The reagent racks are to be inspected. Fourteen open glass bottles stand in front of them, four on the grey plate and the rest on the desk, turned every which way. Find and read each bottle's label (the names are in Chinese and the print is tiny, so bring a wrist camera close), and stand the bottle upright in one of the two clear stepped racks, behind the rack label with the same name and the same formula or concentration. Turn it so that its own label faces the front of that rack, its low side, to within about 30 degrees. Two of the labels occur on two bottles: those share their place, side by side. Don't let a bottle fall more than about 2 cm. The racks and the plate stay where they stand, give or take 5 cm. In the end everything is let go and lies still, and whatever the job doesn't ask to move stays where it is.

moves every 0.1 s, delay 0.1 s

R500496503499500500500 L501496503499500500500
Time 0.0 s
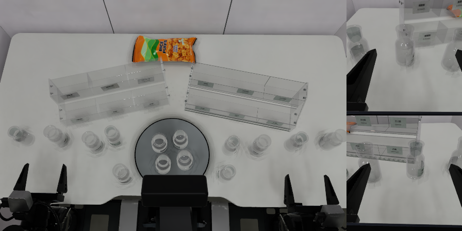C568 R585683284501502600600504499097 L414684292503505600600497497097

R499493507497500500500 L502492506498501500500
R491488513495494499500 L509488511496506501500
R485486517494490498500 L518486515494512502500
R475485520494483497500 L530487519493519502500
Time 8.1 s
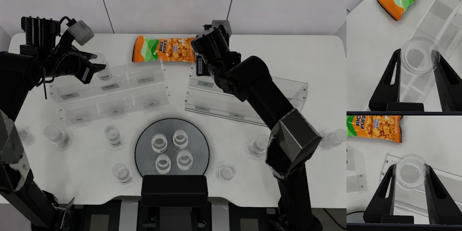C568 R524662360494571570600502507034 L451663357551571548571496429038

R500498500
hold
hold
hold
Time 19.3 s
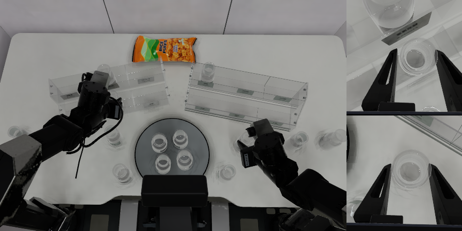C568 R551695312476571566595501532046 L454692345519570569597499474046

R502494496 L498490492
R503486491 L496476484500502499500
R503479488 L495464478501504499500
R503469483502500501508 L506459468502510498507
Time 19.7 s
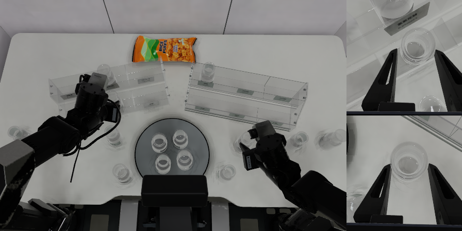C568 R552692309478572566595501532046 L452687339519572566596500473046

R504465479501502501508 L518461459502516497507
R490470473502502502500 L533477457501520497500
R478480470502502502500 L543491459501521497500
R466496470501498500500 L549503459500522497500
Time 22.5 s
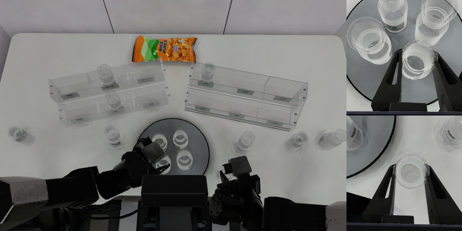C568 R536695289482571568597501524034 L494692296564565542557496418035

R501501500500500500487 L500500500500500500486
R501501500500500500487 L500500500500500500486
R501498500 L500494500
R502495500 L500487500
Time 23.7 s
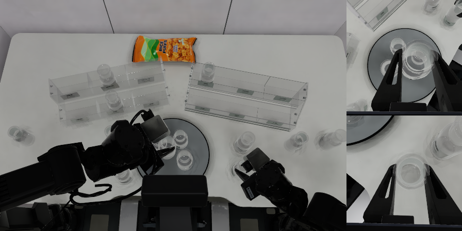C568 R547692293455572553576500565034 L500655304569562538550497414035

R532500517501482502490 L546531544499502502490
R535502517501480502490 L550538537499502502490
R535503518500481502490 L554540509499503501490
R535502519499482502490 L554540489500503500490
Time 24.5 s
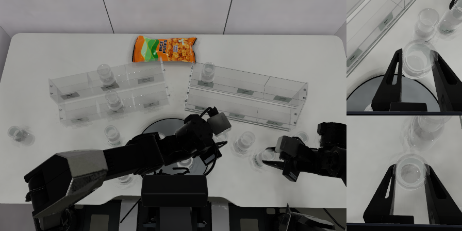C568 R564695300434570527536499593034 L535682306573561532542497409035

R507502504 L505542494
R505501503 L501529498500501501490
R504501502 L501510500
R504501501 L500504500
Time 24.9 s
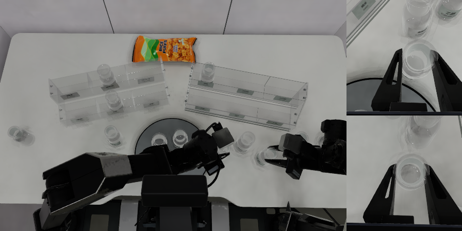C568 R565695301433570526535500594034 L536694305573561532542497409035

R504502501
R504501502
R503501501
R503501501
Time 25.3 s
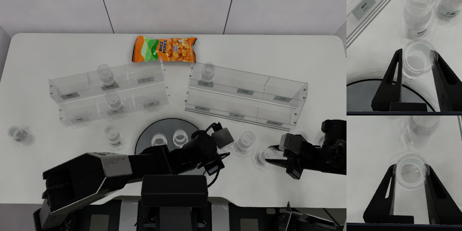C568 R565695301433570526536499593034 L536694305573561532542497409035

R502501501
hold
hold
hold
R501501500499500500514 L500500500500500500514
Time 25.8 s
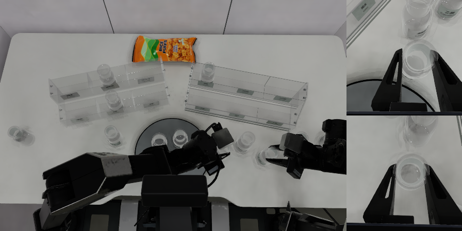C568 R566695301434570526536499593034 L537694305573561532542497409035

R501501500499500500512 L500500500500500500511
R499498500500500501509 L499500500500500500508
R499497500
R502493498 L496493499
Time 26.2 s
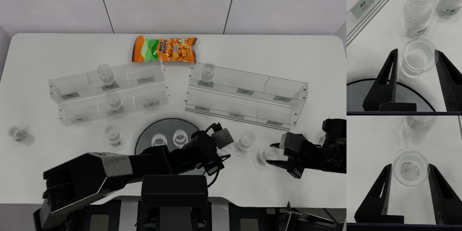C568 R566695301435571526536500593045 L536694305573561531542497409045

R506488497 L493489497
R514473496501502501500 L484477493499499499500
R519461495501503501500 L477467489498497499500
R525467513501508500508 L463461489496493498508
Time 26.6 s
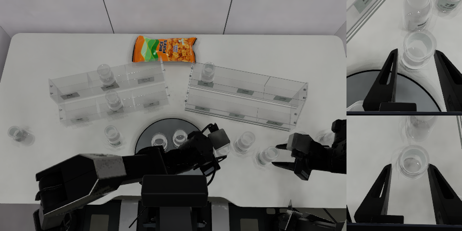C568 R570689299434571525536501593045 L532692303571563531542497409045

R528479530501512500508 L453460490494490497508
R533497533500511500505 L450474495494490498505
R536508530500509500500 L453485500495492497500
R529510520500506501500 L465494503496494498500
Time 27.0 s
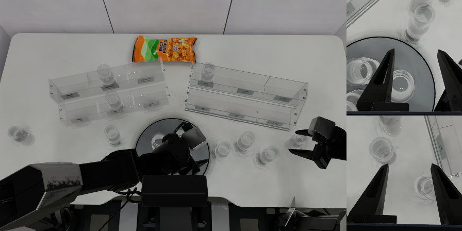C568 R581683308438571534548500588053 L516682300568565533552488415053

R520506512500503501500 L477497503498496499500
R509502506 L490496501
R503500503 L496497501
L499497501
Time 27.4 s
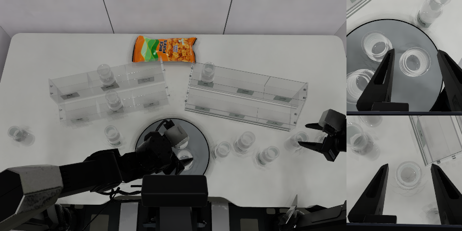C568 R588685312440571536551500586053 L508683300566567534555486418053

L499498501
L499498501
L499498501
L500498500
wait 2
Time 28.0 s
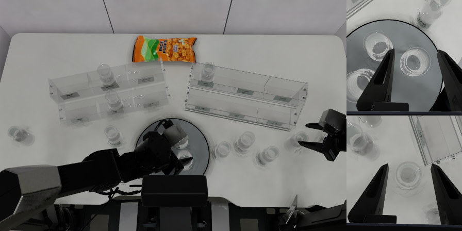C568 R588685313440571537551500586053 L508682300567566534556486418053

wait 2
R500511499499501500500 L501512498501500503500
R500522499 L501523496503500507500
R499527497 L501529495502500506500
R499525497 L502529495500501503500
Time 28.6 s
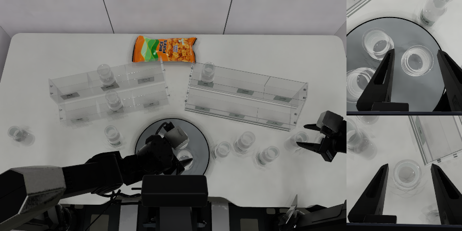C568 R588691313440571537552499585053 L508687300564568536557490418053

R499515498498500501467 L501519498500501502467
R499506498498500501467 L500510499500500502467
R500502499499500500480 L501503500500500501481
R500501499500500500487 L501502500500500501483
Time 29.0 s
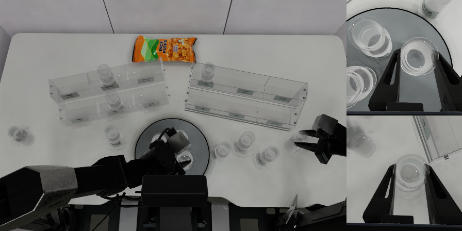C568 R588694313439571536552501585034 L508691299563569536557491418038

R499501499500500500487 L501502500500500501483
R499501499499500500487 L501502500500500501483
R499496499 L501494499
R499491499 L500487499
R498478503500505500490 L500467500500501499490
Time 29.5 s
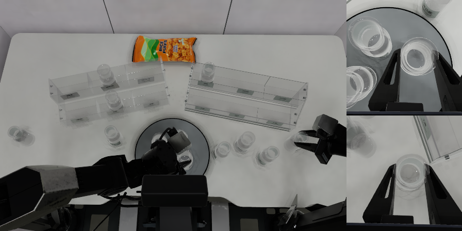C568 R587694312439571535552502585034 L508691299561571535557492418038

R497467506501511499490 L500449501501502498490
R488457513503517498490 L490433503502503496490
R480454518503520498490 L477430503502503496490
R473457525505520496490 L456445505502502497490
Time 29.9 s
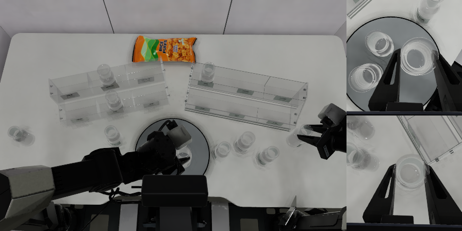C568 R586683315447571546571507570034 L505676299561572533554492416038

R469461528505521496490 L443460505503502497490
R464466529505521497490 L432481505502501498490
R461468529505521498490 L429492504502501498490
R460471530505521499490 L428505504502500498490
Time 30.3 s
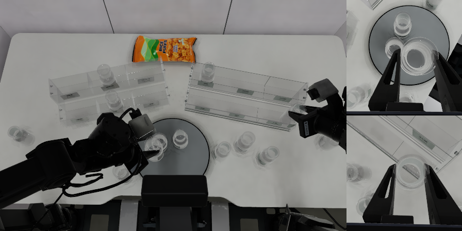C568 R576669328476573564595503532034 L481666300563571530548494412038

R459471531504521500490 L430511504502500498490
R458476532502521500490 L432520504502499499490
R457479532501521499490 L435526505502498500490
R455486534501521499490 L437532505501498500490
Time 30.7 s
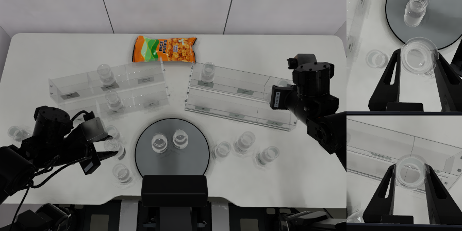C568 R566660339499571571600503499034 L459672301566570527542496409038

R453493536501520500490 L438535505499497500490
R458504532500516500490 L444535505497495500490
R464510527500512500490 L450534505495495499490
R476510517500508499490 L466525504496496499490
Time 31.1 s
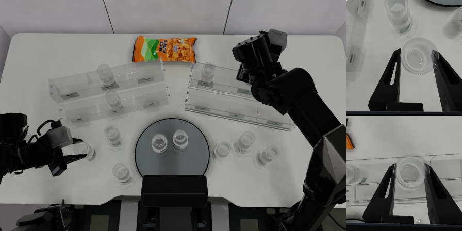C568 R551660353522571567594502467034 L435686302565571528538502408038

R482506510501504500490 L478517503495495498490
R490501503 L491507501
R494497500 L497502500
R496496499
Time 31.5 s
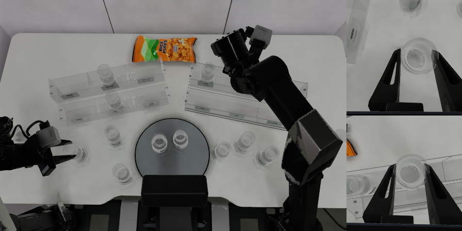C568 R548663355525571565593502463034 L429691303564571528542498409038

R496496499
R496497498
R496497498
R497498499
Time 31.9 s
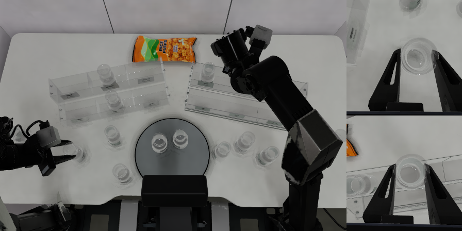C568 R547662355524571566593502463034 L429691303564571528542497409038

R498498499
R499498499
hold
hold
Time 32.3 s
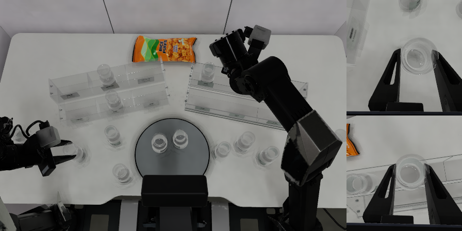C568 R547662355524571566593503463034 L429691303565571528542497409038

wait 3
R499503499500500498490 L500502500
R499505497500500496490 L500504500
R499508497500500497490 L500506500
R499509499 L499507501
R500510500 L500507500
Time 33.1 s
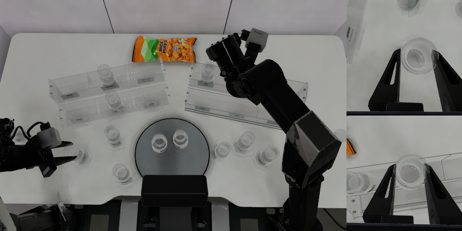C568 R547664354527570567593500463034 L429692302565571527542497409038

R500510501 L500506500
R500513501 L500503501
R501516501 L499502500
R501521501 L499502500
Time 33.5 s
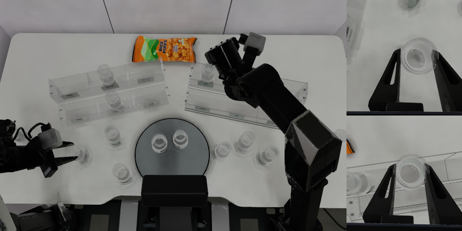C568 R547669355527569567593500463034 L430693303565570528542497409038

R501525500 L499502500
R502524500 L499502500
R502520499 L499502500
R501511500 L499502500
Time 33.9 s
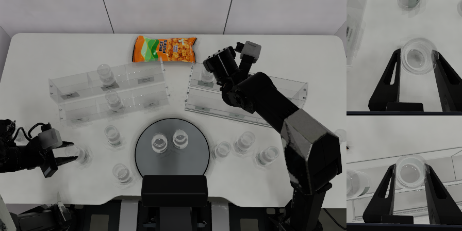C568 R546677355527570567593500463034 L430693303565570528542497409038

R501504500
L499502500
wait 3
L499502500
L499502500
R501501500499500500514 L499502500500500501514
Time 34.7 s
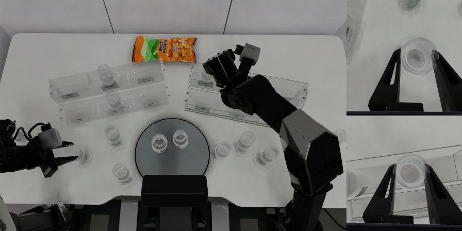C568 R547678355527569567593500463034 L430693303565570528542497409038

R501501500499500500512 L499502500500500501508
R500500500500500500508 L499500500500501500505
L500498500
R499495496 L496493499
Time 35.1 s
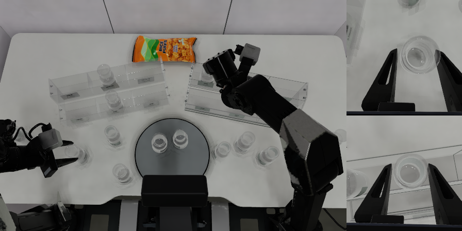C568 R547678355527569567593500463045 L429694303565571527541497409047

R498492493 L494489497
R494486482 L487476495500498500500
R489481471 L482466493
R484488457501500500508 L500462494501494500507
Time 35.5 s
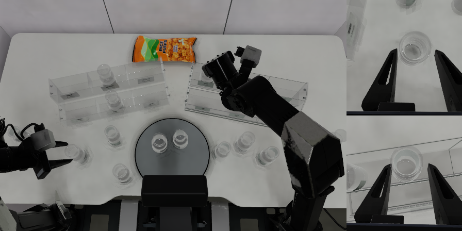C568 R546676350528570566592499462045 L426688300565571527541497409047

R483497448501501501508 L522464494500490500507
R484510443499500500505 L546474488504493502500
R486515443499500499500 L558484485507495503500
R487518443499500499500 L562495479508499504500
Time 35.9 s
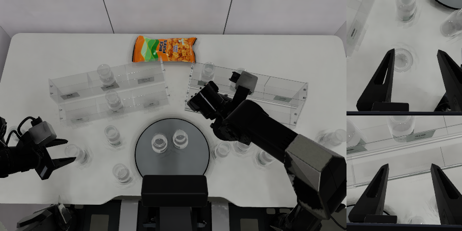C568 R540677329529570565590503457053 L437678299559573535558492419053

R491511465 L547496481507501500500
R491510466499499498500 L553499481506499498500
R495506478 L543499483505501497500
R492509473 L545506481504500497500
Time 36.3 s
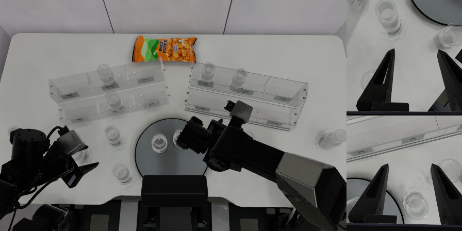C568 R537681315530571564590502456053 L450679295555573541563496423053

R493511469500500500500 L547514479503500498500
R493510471 L539516480
R495507481 L529516483500504500500
R498504491 L514511489500504501500
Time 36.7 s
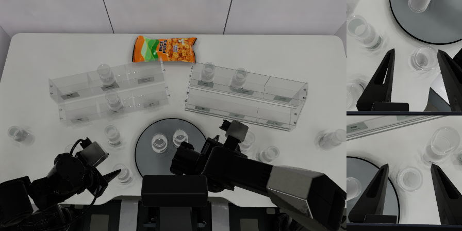C568 R535684306530571564589503455053 L463683290556570544565496424053

R499502496 L503504496
R499501498 L500501499
R499501498
R499501498
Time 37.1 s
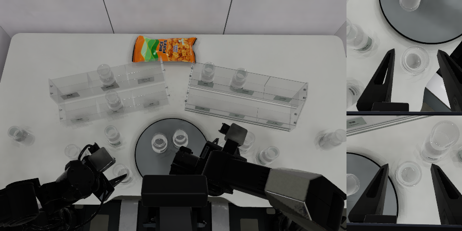C568 R535685305530571564589502455053 L464684289556570544564497423053

hold
hold
hold
hold
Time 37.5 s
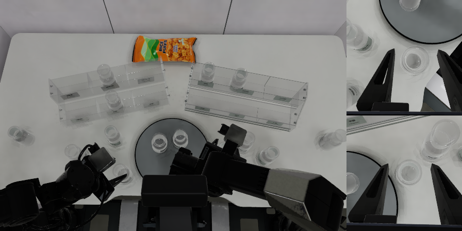C568 R535685305530571564590502456053 L464684289556570544564497423053

hold
R500512501 L501512500
R501524503 L501524499500501501500
R501527502 L499529498
R502524501 L499527499
R502513501499501500468 L500516500500500501468
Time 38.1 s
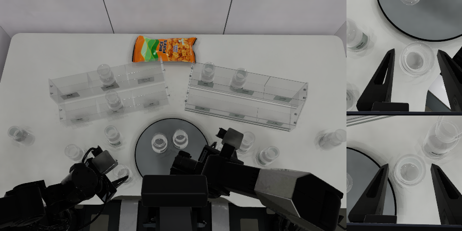C568 R534693305530571564590502456053 L464691290556570544564497423053

R502505502499501500468 L500507499500500501468
R500500502500501501480 L501501500500500500480
R501500502500501501490 L501500500500500500484
R501500502500501501490 L500500500500500500484
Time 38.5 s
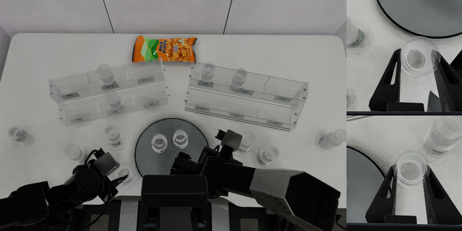C568 R535695305530571564590501456031 L464694289556570544563498423038

R501500502500501501490 L500500500500500500484
R501494502 L500493500
R501488502 L500487500
R499473504500492500490 L502468504
R498459506501484501490 L503452508501498498490
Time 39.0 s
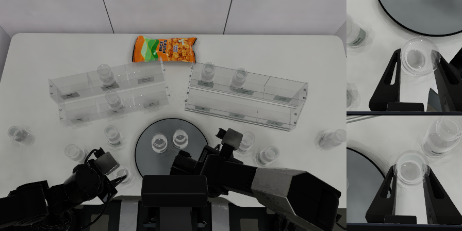C568 R535692305529571564592498461031 L463691289553573543563499423038

R500449512502477503490 L506443524502496497490
R501446518501473504490 L506443536501496497490
R509452528502472505490 L506457553500494498490
R516459535503472505490 L506471563500493499490
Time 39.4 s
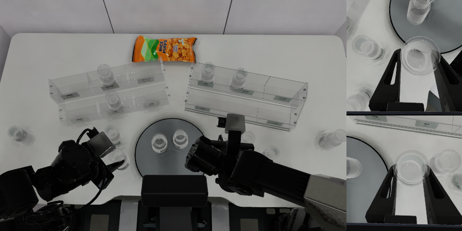C568 R534674312500573569600498502031 L466670300556570545565497424038

R526469539502473504490 L505484569499492501490
R529475541502473504490 L506489570499493502490
R533480544502474503490 L506491570499494501490
R535483546502475502490 L507491570499495501490
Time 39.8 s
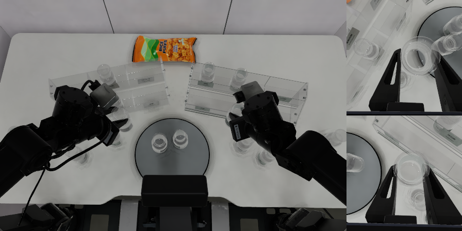C568 R541665325466572560587501549031 L468662326552569550571498429038

R535486549501476501490 L507495570498495501490
R535492550500476500490 L508497571498495500490
R532497547500479500490 L507504565498496501490
R528501544499483500490 L506508559499497501490
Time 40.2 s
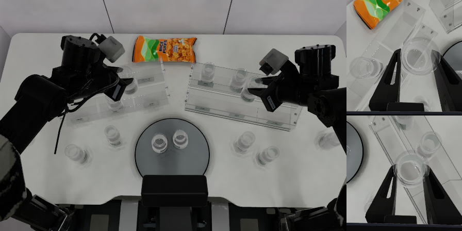C568 R552661342444571544561499579031 L470658351549569553575498434038

R520502532499489500490 L505510542
R513503523500494501490 L503511528
R506500509 L502506513
R503498504 L500501505
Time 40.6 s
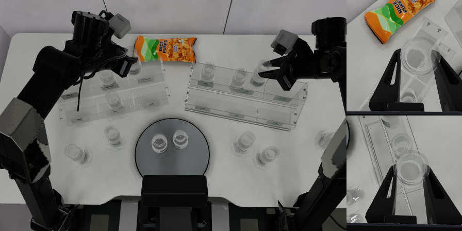C568 R558663351439571536551501586031 L472663362547571552576498435038

R501497500 L500498501
R501497500 L500497500
R501497500 L500497500
R501498500 L500496500
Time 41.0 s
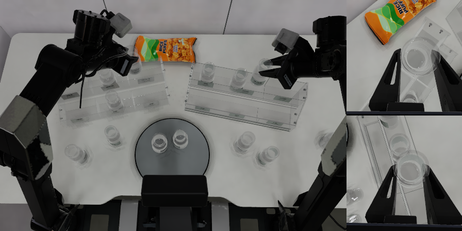C568 R558662351439571536551500586031 L472663363547571552576498435038

L500497500
L499497500
L500498500
hold
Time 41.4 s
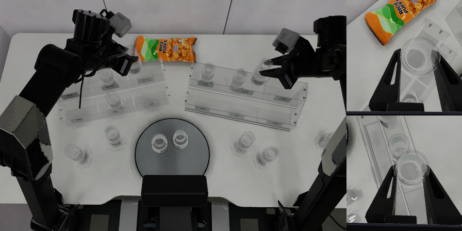C568 R558662351439571536551500586031 L471662363547571552576498435038

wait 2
R501503498 L501503499
R502507496 L502507499
R502509497 L501510498
R501509499 L500510499
